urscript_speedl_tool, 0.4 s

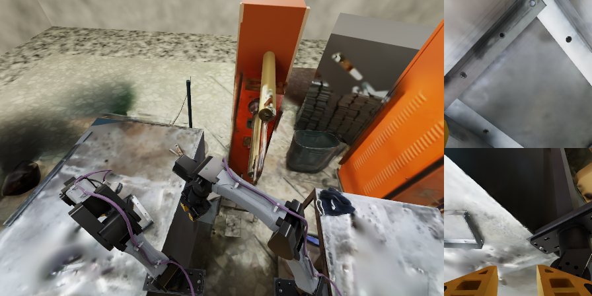R -98 670 281, -33 93 -14, 65 12 -75, 23. L -412 801 339, 16 97 19, 99 -17 4, 92. Camera 852, 1 76 65, 100 -2 0

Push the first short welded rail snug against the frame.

speedl(in_tool([0.000, 0.000, 0.000, 0.00, 0.00, 0.00]), a=5) # right
rq_move(191) # right
speedl(in_tool([-0.042, 0.008, -0.009, 0.07, 0.03, -0.72]), a=5) # left
rq_move(1) # left
